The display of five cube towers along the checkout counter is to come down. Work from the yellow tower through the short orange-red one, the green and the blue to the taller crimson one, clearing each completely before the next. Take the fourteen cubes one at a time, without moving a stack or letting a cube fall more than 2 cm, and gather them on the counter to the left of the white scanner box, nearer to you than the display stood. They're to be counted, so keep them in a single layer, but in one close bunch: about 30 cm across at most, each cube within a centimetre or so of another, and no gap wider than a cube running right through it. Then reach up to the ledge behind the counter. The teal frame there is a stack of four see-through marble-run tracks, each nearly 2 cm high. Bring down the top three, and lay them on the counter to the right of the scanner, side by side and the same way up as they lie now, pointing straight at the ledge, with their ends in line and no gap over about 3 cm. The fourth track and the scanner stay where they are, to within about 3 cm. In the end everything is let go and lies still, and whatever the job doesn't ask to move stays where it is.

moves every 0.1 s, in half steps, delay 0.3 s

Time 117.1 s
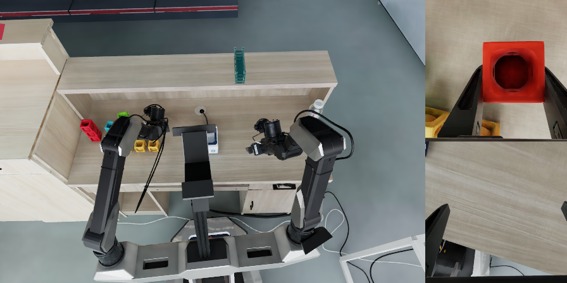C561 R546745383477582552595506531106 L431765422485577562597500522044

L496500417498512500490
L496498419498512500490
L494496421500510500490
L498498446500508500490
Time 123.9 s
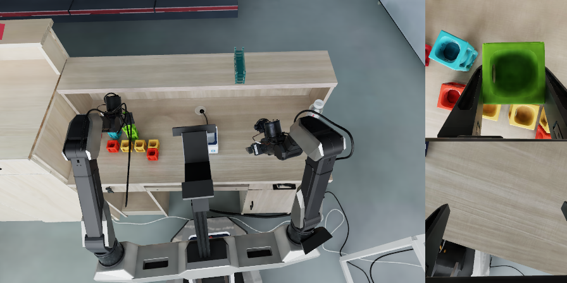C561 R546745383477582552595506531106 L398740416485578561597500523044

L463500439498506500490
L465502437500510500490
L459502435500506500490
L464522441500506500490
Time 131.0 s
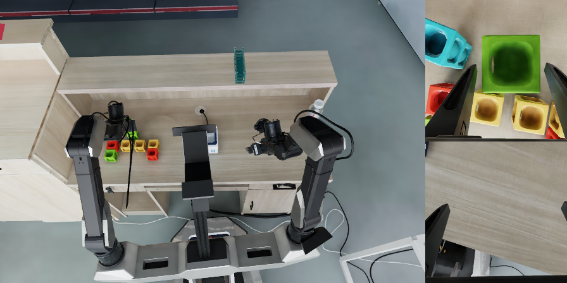C561 R546745383477582552595506531106 L400751416489576564598500517061

L498502504500502500469
L498500502500500500481
L498500500500500500487
L498498500500500500487
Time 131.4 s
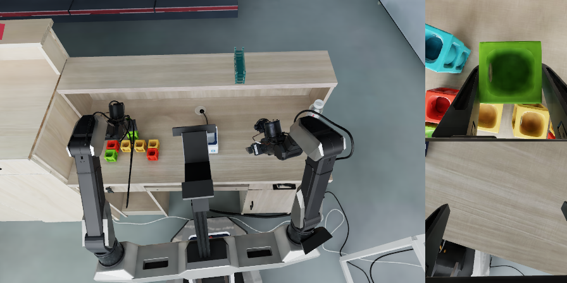C561 R546745383477582552595506531106 L399752417489576564599500517044

L498500500500500500487
L496482496
L497466492
L493464465500504500490
L490470443502508500490
L490488445
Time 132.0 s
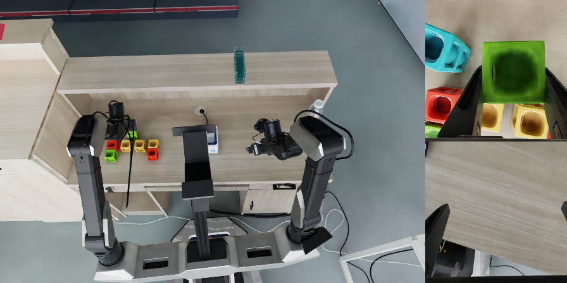C561 R546745383477582552595506531106 L399751416489577562599500517044

L491506441500506500490
L491512437502510500490
L486520427498506500490
L487528433498506500490
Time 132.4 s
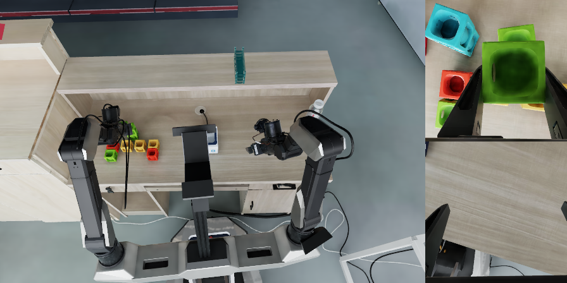C561 R546745383477582552595506531106 L398747408492576564599500513044

L491538435500508500490
L493544437498508500490
L494548453496506500490
L494552471
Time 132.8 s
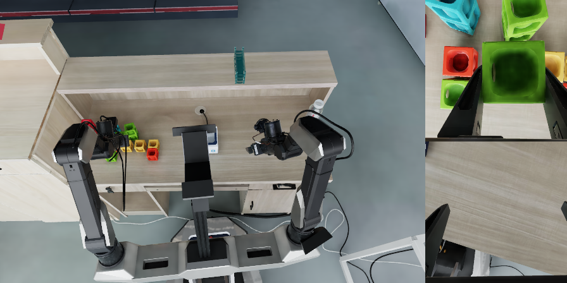C561 R546745383477582552595506531106 L396751396496576565600500506044

L496554480498504500490
L498554480498506500490
L497536484
L498530494
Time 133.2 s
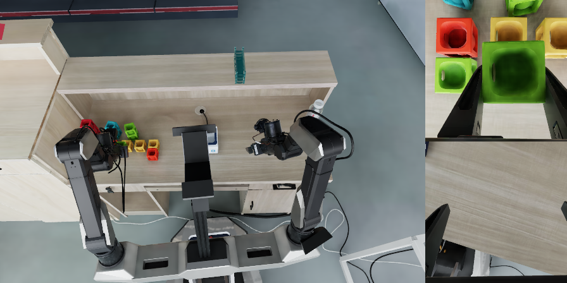C561 R546745383477582552595506531106 L395759389499576565600500502044

L500526504
L502530504
L502520502
L502514504
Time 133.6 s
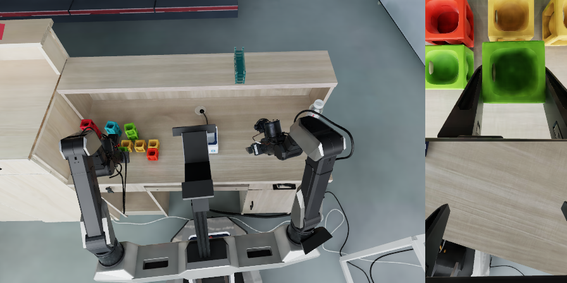C561 R546745383477582552595506531106 L394767387500576564600500501044

L500512506
L500514506
L500514504
L502514506
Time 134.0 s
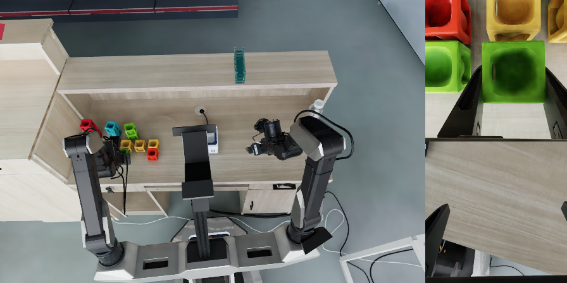C561 R546745383477582552595506531106 L394771387500577564600500501044

L502514506
L502510504
hold
hold
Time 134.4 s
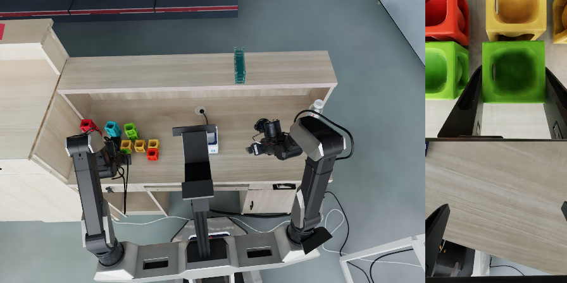C561 R546745383477582552595506531106 L394774388500577564600500501044

hold
hold
L502500500500500500514
L500500498500500500508
L500478498
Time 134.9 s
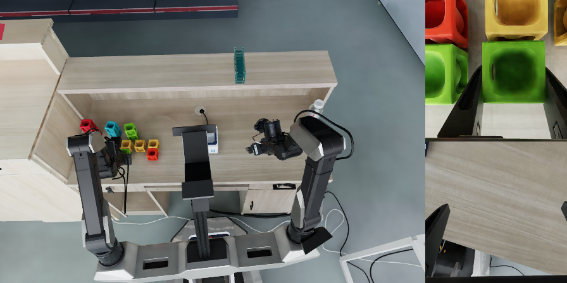C561 R546745383477582552595506531106 L394774389500576565600500500044

L500456498
L503424516502496500500
L506410531504494500500
L514420553506490500510
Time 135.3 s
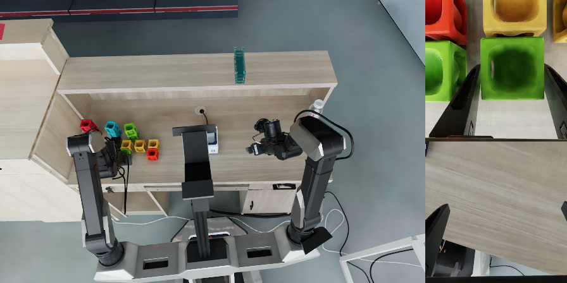C561 R546745383477582552595506531106 L394773388500577563600500500052

L517442566506488500510
L519462560504490500506
L513474541502494500500
L511480535502494500500
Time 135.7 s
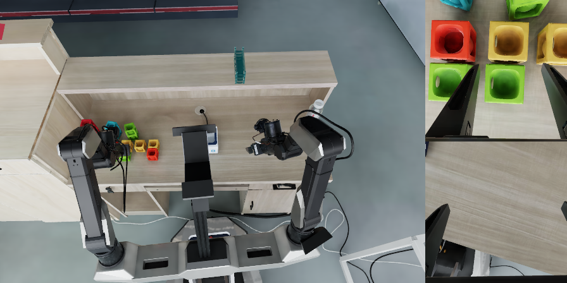C561 R546745383477582552595506531106 L396760394496577564600500507058

L508482531502494500500
L510484531502496500500
L506488525
L506490521502496500500
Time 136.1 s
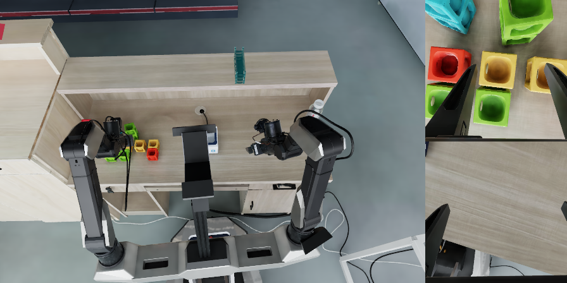C561 R546745383477582552595506531106 L398755402492577564599500513061

L505492516
L505494514
L503494516500496500500
L503494514
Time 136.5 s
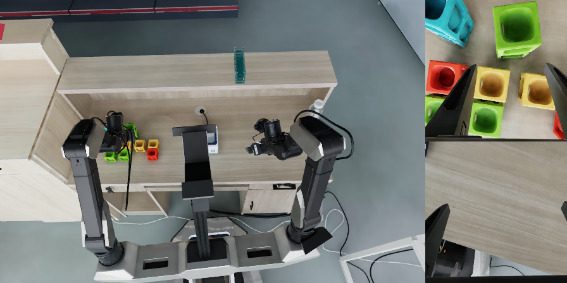C561 R546745383477582552595506531106 L400754406490576564599500515061

L505494512
L502496506
hold
hold
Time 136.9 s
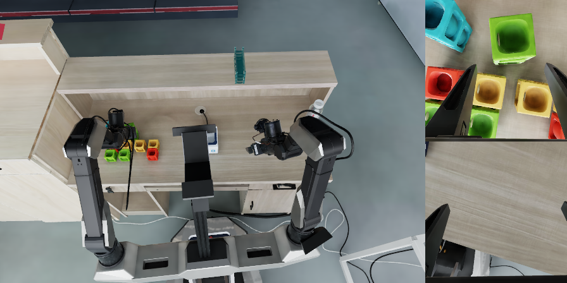C561 R546745383477582552595506531106 L400753409489577563599500516061

hold
L499512512
L498526524500498500500
L499526518
L497524516
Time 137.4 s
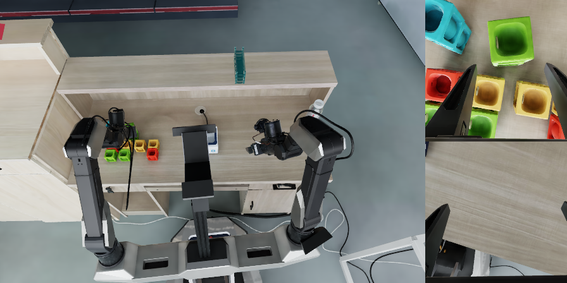C561 R546745383477582552595506531106 L400753410489576564599500517061

L497520518
L496516520
L497518514
L497514512502498500500
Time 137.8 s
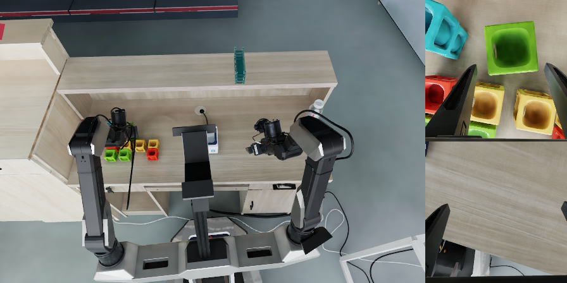C561 R546745383477582552595506531106 L400758413489577563598500517061

L497512512
L497512512
L497510512
L497508510
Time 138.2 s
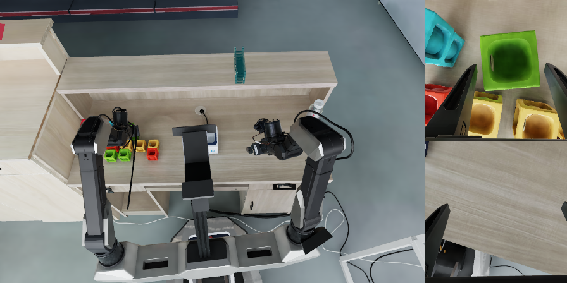C561 R546745383477582552595506531106 L400761416488577563598500518061

L498504506500500500469
L496502504500500500469
L496500502500500500481
L498500500500500500487
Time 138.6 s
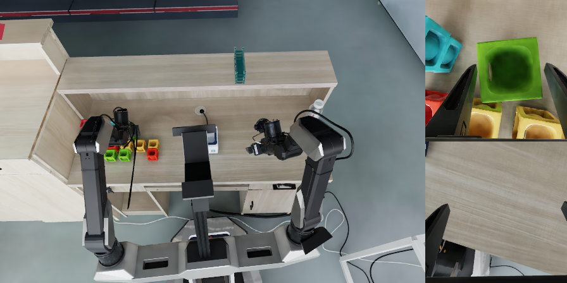C561 R546745383477582552595506531106 L400763417488576564598500518055

L498500500500500500487
L498500502500500500487
L500480498
L502462496
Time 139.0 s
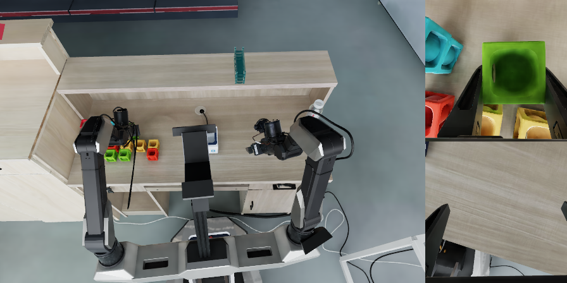C561 R546745383477582552595506531106 L400763418488576563598500518044

L512460471502506500490
L520466447504510500490
L516488449498508500490
L520500445498508500490
L525500440500510500490
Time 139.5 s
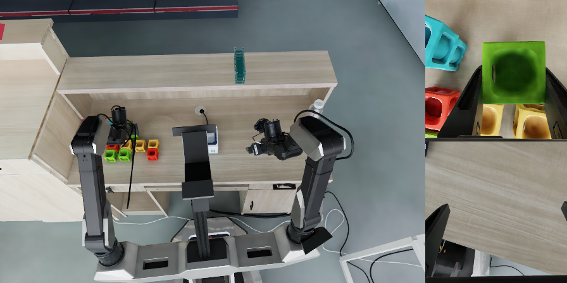C561 R546745383477582552595506531106 L400758415489576564599500517044

L528504428498512498490
L527506430498512500490
L526508428500510500490
L527510432500510500490
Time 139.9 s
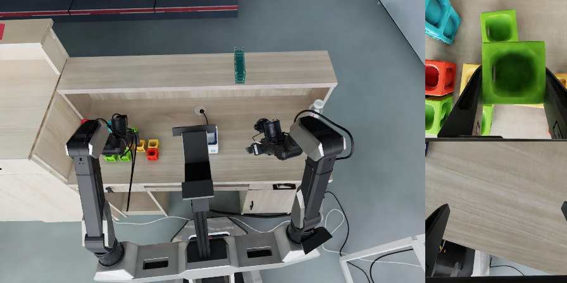C561 R546745383477582552595506531106 L404758403493576564599500511044

L518518451498508500490
L512526473498506500490
L509532483500506500490
L512538479
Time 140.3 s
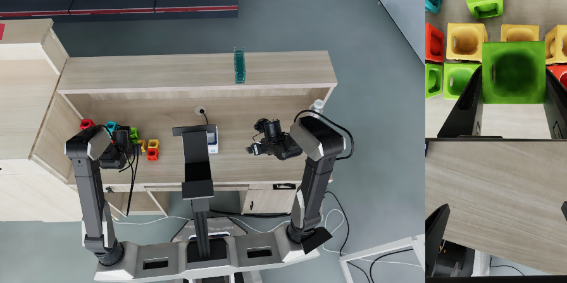C561 R546745383477582552595506531106 L408759391497576565600500504044

L509542485
L506538496
L502532502
L502518502
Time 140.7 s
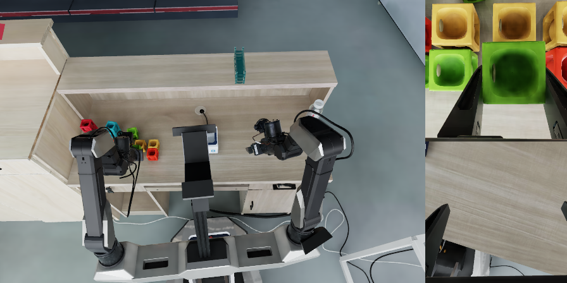C561 R546745383477582552595506531106 L410765388499576565600500501044

L502512504
L502512504
L502516504
L500516504
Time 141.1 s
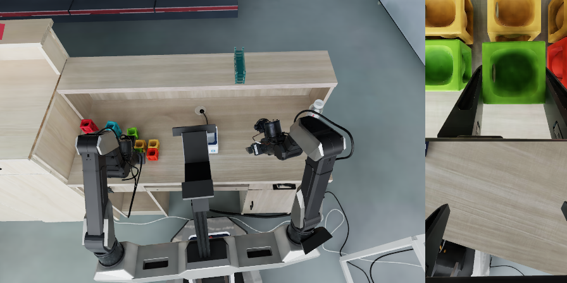C561 R546745383477582552595506531106 L410770388499577564600500501044

L500516504
L502514504
L502510502
L502504502
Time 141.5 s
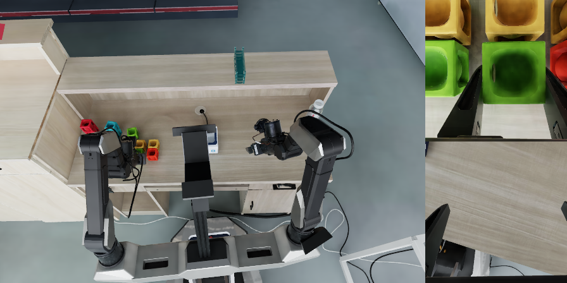C561 R546745383477582552595506531106 L411773388499576564600500501044

hold
hold
hold
hold
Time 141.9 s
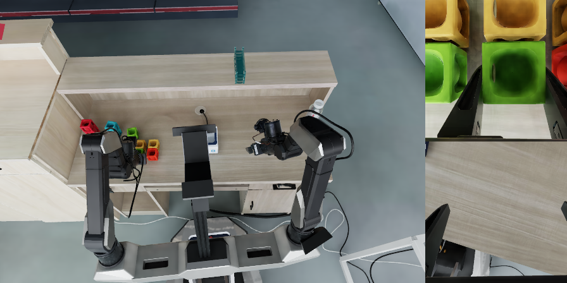C561 R546745383477582552595506531106 L411774389499576565600500501044

L502502498500502500514
L500502498498502500508
L500476498
L500448500
L492426519504496500500
L485424533502490500500
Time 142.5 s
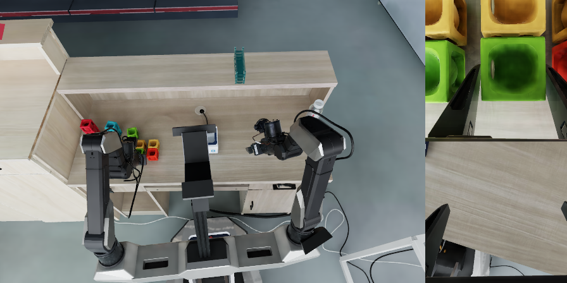C561 R546745383477582552595506531106 L411775387500578562600500500052

L477448558500484500509
L472470572500480500509
L473490568498480500506
L482496545498486500500
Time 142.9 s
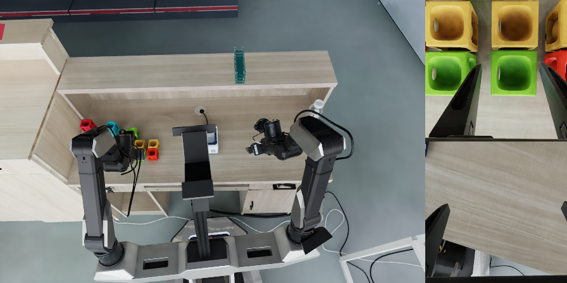C561 R546745383477582552595506531106 L409763393497579562600500505055

L485498537498490500500
L485500535498490500500
L485500533498490500500
L488500527498492500500
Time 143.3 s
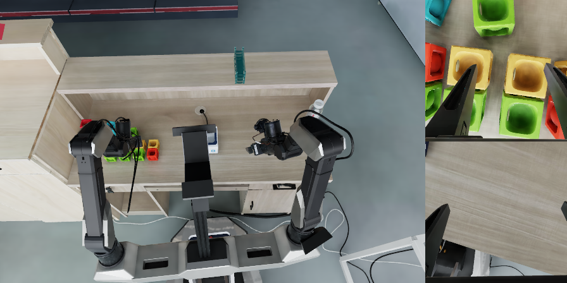C561 R546745383477582552595506531106 L405762402491580559599500516061

L488500523500492500500
L490500519500494500500
L491500515498496500500
L491498515500494498500
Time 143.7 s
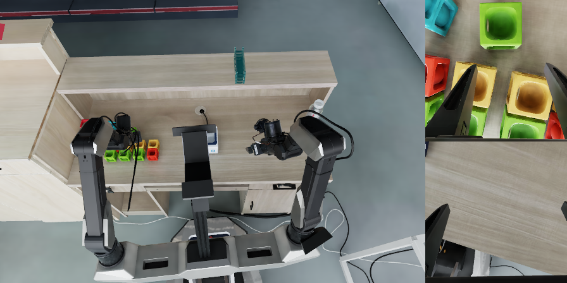C561 R546745383477582552595506531106 L403763407488581557598500521061

L491498517500494498500
L493500513
L495498508
L498498502
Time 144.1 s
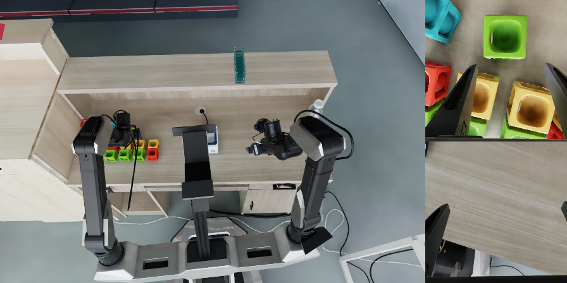C561 R546745383477582552595506531106 L402763410486582556597499524061

hold
hold
L493514510500502500500
L489528517500506500500
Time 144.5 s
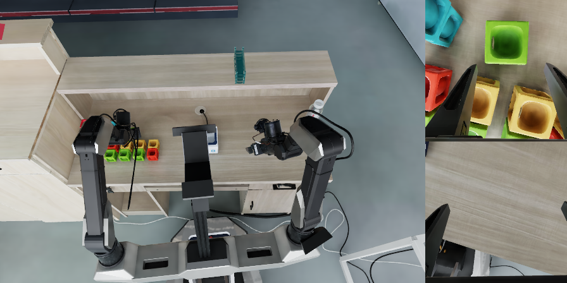C561 R546745383477582552595506531106 L401763411486582556597500525061

L491526513
L493524512500504500500
L497520516
L494516520
L495518512
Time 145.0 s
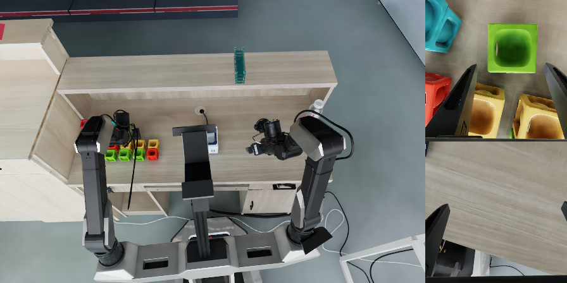C561 R546745383477582552595506531106 L400768413488582555598500522061

L497514510
L497512510
L497512510
L497512510
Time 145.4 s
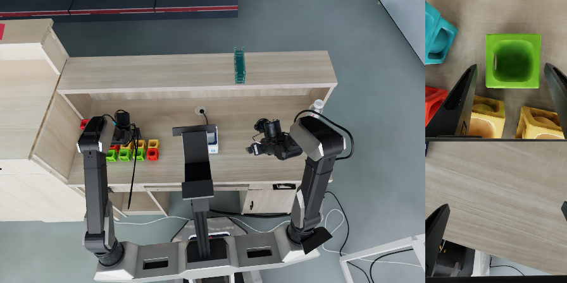C561 R546745383477582552595506531106 L399771416488582556598500522061

L497510508500502500500
L500504506500502500469
L500500504502502500469
L500500502502502500482
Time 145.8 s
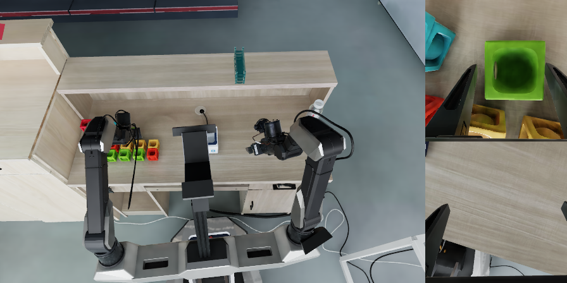C561 R546745383477582552595506531106 L399773418488582556598500521061

L500500500500500500487
L500500498500500500487
L500500500500500500487
hold
